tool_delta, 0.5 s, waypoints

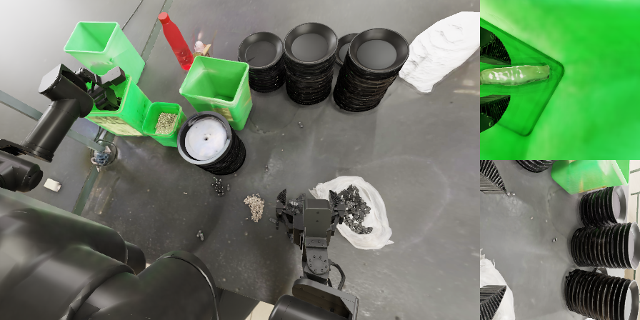R 60 673 146, 5 59 81, 100 1 -6, 105. L -589 805 512, 18 98 3, 38 -4 -92, 38. Camera 857, -17 93 33, 98 18 0

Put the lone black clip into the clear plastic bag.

L506500474502497499501
